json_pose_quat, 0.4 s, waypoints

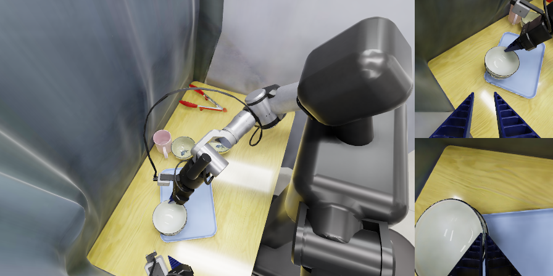R 424 169 84, 43 49 -75, 45 -84 -29, 5. L 320 361 247, 59 -45 -67, -60 -80 -1, 33. Camera 188 351 997, 20 -47 -86, -92 -38 0
{"right": {"position": [0.424, 0.169, 0.084], "rotation": [0.213, -0.919, -0.182, -0.279], "gripper": 0.005}, "left": {"position": [0.320, 0.361, 0.247], "rotation": [0.127, 0.866, -0.292, 0.386], "gripper": 0.033}}

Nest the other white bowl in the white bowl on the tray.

{"right": {"position": [0.424, 0.166, 0.081], "rotation": [0.213, -0.919, -0.181, -0.279], "gripper": 0.032}, "left": {"gripper": 0.032}}
